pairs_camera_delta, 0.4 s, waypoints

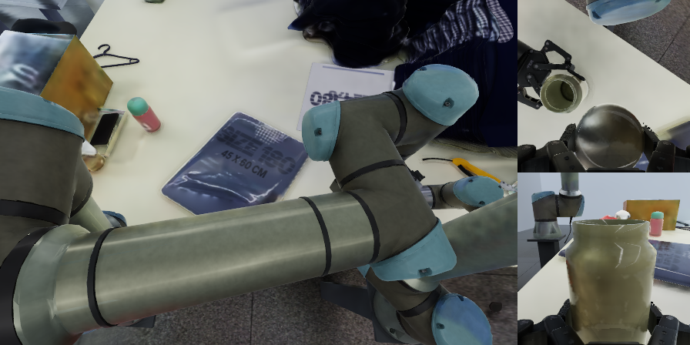R 312 94 707, -96 8 28, 5 -90 42, 73. L 228 32 535, 4 43 90, -86 47 -19, 69. Camera 751, -3 -43 -90

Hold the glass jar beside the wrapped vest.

R: position x=+0 y=+0 z=+0 rotation rx=-0.6 ry=-0.1 rz=+0.2 grip=-34 | L: position x=-12 y=+72 z=+146 rotation rx=-0.7 ry=-10.0 rz=-20.4 grip=-30
